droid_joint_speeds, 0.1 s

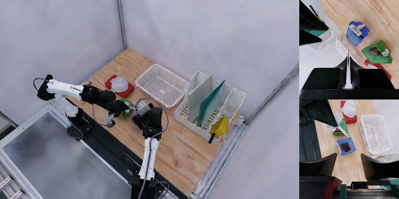R joints 29 60 55 -31 -31 -38, 235 -93 239, 35 79 -50, 94 -25 25, 83. L joints -60 67 59 -38 -3 93, 209 34 221, 38 -57 -73, -33 65 -68, 4. Camera -169 -454 1235, 43 35 -84, 63 -78 0

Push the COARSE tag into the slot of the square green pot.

[0.21, -0.12, -0.20, 0.12, 0.70, 0.60, 0.15, 0.10, 0.16, 0.29, -0.44, 0.03, -0.58, 1.00]
